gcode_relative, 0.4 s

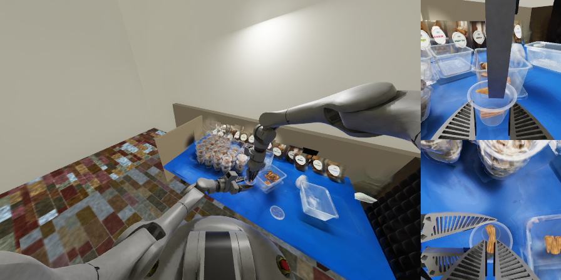R 525 -226 85, 0 0 -100, 34 -94 0, 11. L 529 -220 45, 34 -88 -34, -93 -36 0, 53. Base. Camera 34 26 694, 84 0 -54, 0 -100 0

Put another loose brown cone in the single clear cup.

T1 G91 G1 X-0.3 Y1.6 Z-9.2 A0.3 B-0.1 C0.1 S18.7
T2 G91 G1 X0.0 Y0.0 Z0.0 A0.0 B0.0 C0.0 S51.8
